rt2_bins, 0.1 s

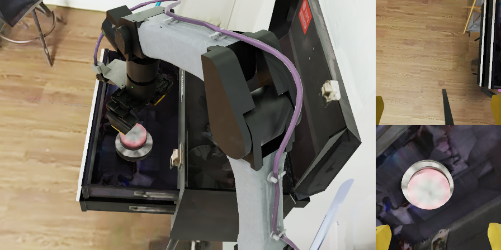R 351 -36 47, 5 0 -100, 76 -65 4, 82. L 279 273 299, 47 1 -88, -2 -100 -1, 93. Camera -121 -3 700, 55 -17 -82, -9 -99 14

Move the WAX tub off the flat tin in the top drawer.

0 129 129 123 127 128 130 29 128 128 128 128 128 128 0
